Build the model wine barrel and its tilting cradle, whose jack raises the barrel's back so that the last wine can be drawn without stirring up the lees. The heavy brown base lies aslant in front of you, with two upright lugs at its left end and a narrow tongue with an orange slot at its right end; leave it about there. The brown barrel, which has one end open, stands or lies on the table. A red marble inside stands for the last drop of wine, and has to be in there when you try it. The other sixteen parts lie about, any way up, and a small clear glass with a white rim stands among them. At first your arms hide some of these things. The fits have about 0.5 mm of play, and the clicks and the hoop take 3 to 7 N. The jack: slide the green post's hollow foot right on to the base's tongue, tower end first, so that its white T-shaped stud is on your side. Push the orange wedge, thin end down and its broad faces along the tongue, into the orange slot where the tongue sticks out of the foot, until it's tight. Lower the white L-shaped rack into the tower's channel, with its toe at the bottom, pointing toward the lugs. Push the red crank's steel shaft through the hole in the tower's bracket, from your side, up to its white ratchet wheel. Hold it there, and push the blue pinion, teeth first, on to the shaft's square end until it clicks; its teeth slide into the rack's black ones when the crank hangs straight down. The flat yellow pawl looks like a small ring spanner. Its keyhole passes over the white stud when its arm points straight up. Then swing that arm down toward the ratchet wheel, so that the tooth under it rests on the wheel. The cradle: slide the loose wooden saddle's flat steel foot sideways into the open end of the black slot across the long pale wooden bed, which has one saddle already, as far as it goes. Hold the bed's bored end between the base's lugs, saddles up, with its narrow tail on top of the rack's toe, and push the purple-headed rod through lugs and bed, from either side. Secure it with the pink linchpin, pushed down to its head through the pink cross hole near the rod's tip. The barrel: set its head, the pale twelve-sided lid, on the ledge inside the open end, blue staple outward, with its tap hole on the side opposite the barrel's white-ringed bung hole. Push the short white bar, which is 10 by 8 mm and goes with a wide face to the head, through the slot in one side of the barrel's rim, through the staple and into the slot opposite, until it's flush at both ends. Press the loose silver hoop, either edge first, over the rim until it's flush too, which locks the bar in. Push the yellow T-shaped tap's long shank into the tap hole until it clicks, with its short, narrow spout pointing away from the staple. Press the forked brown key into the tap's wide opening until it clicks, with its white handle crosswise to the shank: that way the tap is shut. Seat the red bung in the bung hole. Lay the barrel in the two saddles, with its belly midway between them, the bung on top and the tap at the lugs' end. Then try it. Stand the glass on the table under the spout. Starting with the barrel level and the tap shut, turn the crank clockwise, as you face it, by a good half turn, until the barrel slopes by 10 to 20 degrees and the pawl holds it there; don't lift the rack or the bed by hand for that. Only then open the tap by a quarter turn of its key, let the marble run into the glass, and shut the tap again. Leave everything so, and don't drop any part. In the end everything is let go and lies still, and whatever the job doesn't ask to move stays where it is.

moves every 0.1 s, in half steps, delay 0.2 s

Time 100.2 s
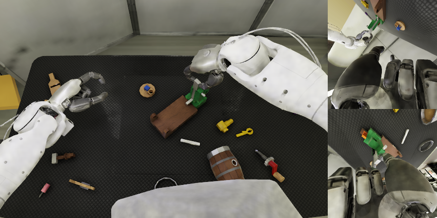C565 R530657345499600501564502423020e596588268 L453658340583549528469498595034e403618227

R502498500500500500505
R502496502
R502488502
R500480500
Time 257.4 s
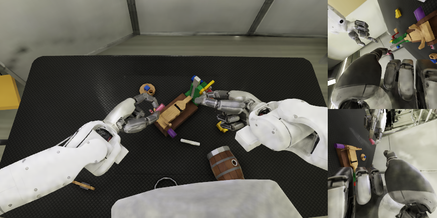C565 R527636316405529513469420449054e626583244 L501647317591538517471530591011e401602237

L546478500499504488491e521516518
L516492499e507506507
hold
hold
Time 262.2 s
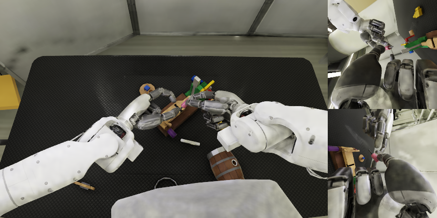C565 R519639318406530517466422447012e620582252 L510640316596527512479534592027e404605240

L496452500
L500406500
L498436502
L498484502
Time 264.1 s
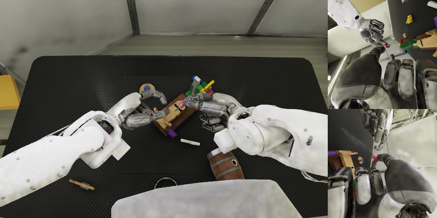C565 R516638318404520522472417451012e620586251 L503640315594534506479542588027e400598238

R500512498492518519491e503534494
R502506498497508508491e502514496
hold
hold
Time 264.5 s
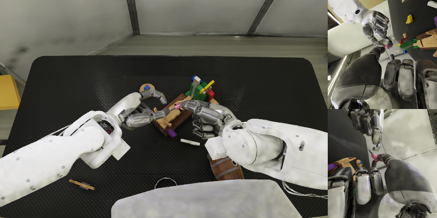C565 R515640317406504534481410460012e621594250 L503639315594534506479542588027e400598238

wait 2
L508502501
L514504501
L516506501502502500500
L510506501
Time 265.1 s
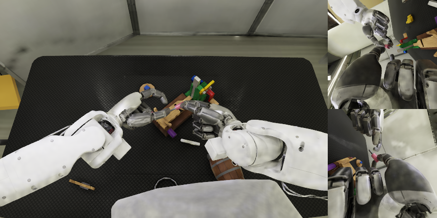C565 R515640317406504535481410460012e621595250 L504640315594534506479542588028e400599238

L510504499
L512504499
L512504501500502500500
L512504501
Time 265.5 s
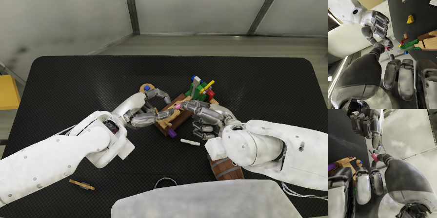C565 R515640317406504535481410460012e621595250 L506640315594534506480541589028e402600240

L510504499
L508504501
L508504501
L508504501
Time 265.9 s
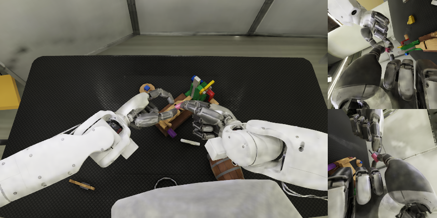C565 R515640317406504535481410460012e621595250 L508641315594534505480540589028e403600241

L508504501
L508502499
L504502498
L504502500500500500495
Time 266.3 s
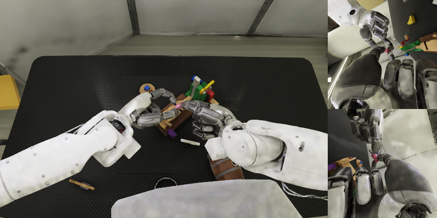C565 R515640317406504535481410460012e621595250 L510641316594534505480540589028e404601243

L508504501500500500495
L508504499
L504502500500502500493
L504498502500500500493
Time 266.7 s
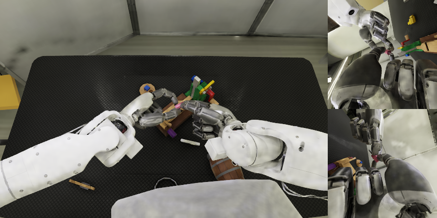C565 R515640317406504535481410460012e621595250 L511642316594534505480540589025e404601243

L506498501500500500490
L506498503500500500493
L502498500500500500487
L500498498500500500490
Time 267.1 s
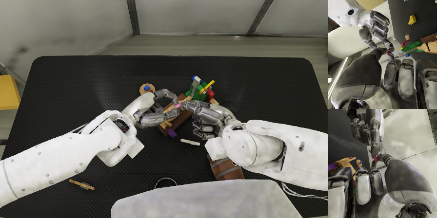C565 R515640317406504535481410460012e621595250 L512642316594534505481540590013e405602244

L500500498500500500490
L500500500500500500490
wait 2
R500502500500500500514
R500502500500500500508
R502502498500500500513
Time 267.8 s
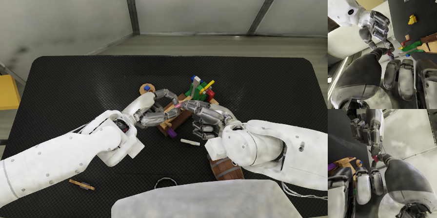C565 R515640317406504535481410460012e621595250 L512642316594534505480540590012e405602244

R502502498500500500507
R502500498
R502500496
R513500493500500500505
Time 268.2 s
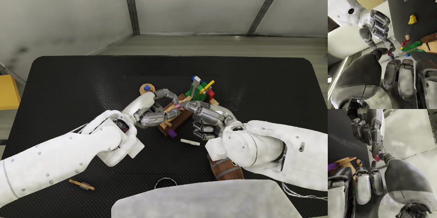C565 R516641316406504535481410460021e621595250 L512641316594534505480540590012e405602244

R521500492500500500505
R525498490500500500506
R527498490
R527500490
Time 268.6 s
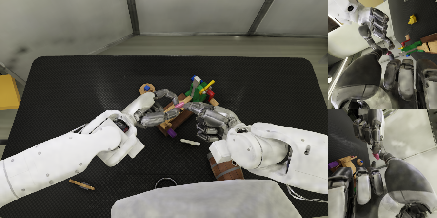C565 R518641315406504535481410460025e623594248 L512641316594534505480540590012e405602244

R525500490
R512452495
R504404500
R502434502
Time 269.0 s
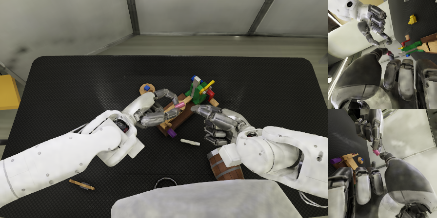C565 R523641313406504535481410460028e627593243 L512641316594534505480540590012e405602244

R502484502
hold
hold
hold
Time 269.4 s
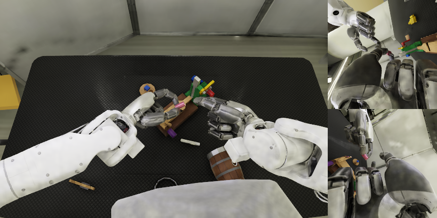C565 R524629313406504535481410460028e629589241 L512641316594534505480540590012e405602244

hold
R498500500502498498500e500500500
R498496504506492497500e500500500
R495492508515486493500e500500502
R495494510521480490500e498500502
R497498508521474486500e498498504
R501506508522472480500e498498504
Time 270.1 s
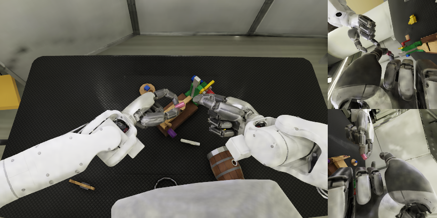C565 R523628314404505528481414452028e628589241 L512641316594534505480540590012e405602244

R505514507522472474500e498500504
R512522505521474472500e498502504
R516528505519476472500e498500504
R518530506517480471500e498500504
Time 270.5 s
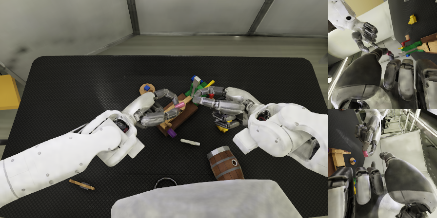C565 R524630315402518509480427435028e628589242 L512641316594534505480540590012e405602244

R518524506512484477500e498500502
R512514505505492486500e500500502
R506506503503498494500e500500500
hold
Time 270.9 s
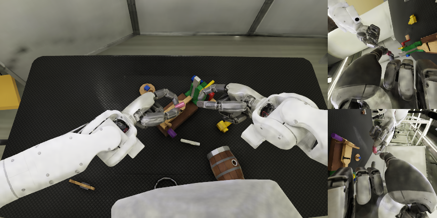C565 R527635317406535499477438425028e628589242 L512641316594534505480540590012e405602244

hold
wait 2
L504500504506500499491e502506502
L509500513523498494491e508520503
L513498515541494492491e514538501
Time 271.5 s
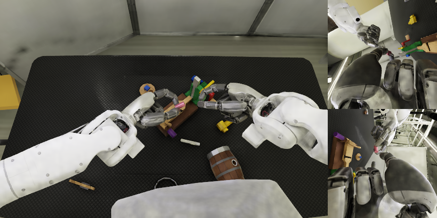C565 R528636317407536499477439425028e628589242 L512641316594534505481539590012e405603244

L516496505549494490491e516548497
L515496493547498490491e516544495
L511498491531500493491e512530495
L505500494512500497491e504512498
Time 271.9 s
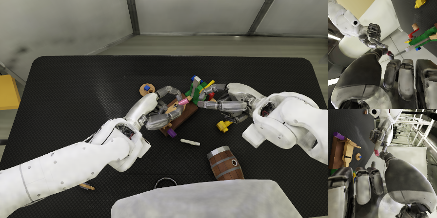C565 R528636317407536499477439424028e628589242 L514641318595526516479516597012e408609244

hold
hold
hold
hold
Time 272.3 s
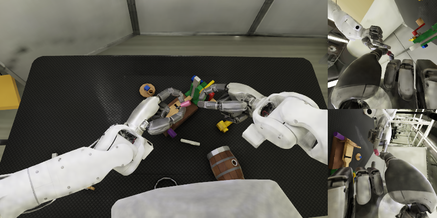C565 R528636317407536499477439424028e628589242 L516640317596520519480503598012e409612243

R492502499
R486506499502498500500
R484506501
R490504501
R492504499502498502500
R490504499
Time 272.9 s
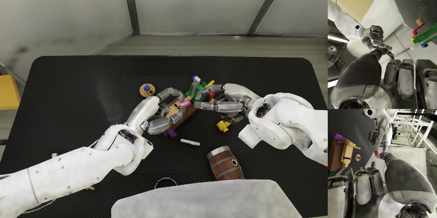C565 R525637317407536498478439424028e626589244 L516640317596520519480503598012e409612243

R488504499e491490511
R490504501e491488511
R492502503
R492502501
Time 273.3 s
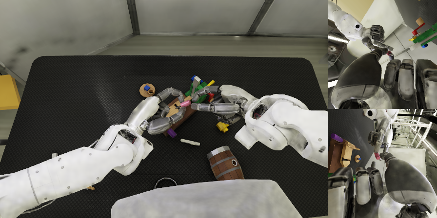C565 R523638316407535498479440423028e625589245 L516640317596520519480503598012e409612243

R492502501
R494502501
R494502501
R492502501
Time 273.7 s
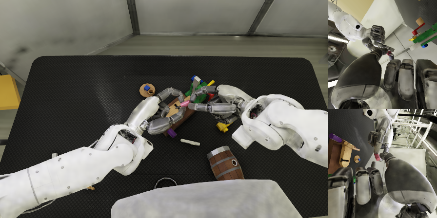C565 R521638317407536498479440423028e624588247 L516640317596520519480503598012e409612243

R494500501
R496500502502500500495
R494502501502500500495
R494502499
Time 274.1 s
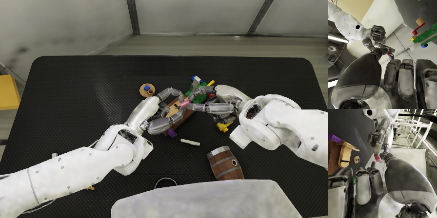C565 R520638317407536498479440423028e624588248 L516640317596520519480503598012e409612243

R498500502500500500493
R500498504500500500493e495488506
R498498502500500500491e495488506
R496498504500500500494
